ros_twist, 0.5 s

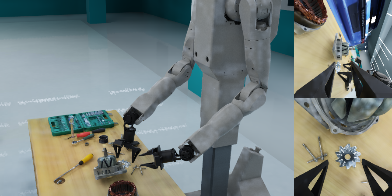R 563 33 35, 25 23 -94, 67 -74 -1, 89. L 533 213 118, 88 -42 -23, 6 -39 92, 41. Base. Camera 967 1518 926, -31 -89 -34, -94 33 0

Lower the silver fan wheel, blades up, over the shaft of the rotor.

right_twist: {linear: {x: 0.004, y: 0.002, z: -0.005}, angular: {x: 0.00, y: -0.01, z: 0.00}}
right_gripper: {position: 0.089}
left_twist: {linear: {x: 0.031, y: 0.003, z: -0.070}, angular: {x: -0.01, y: 0.00, z: 0.03}}
left_gripper: {position: 0.042}
cmd_vel: {linear: {x: 0.000, y: 0.000}, angular: {z: 0.000}}
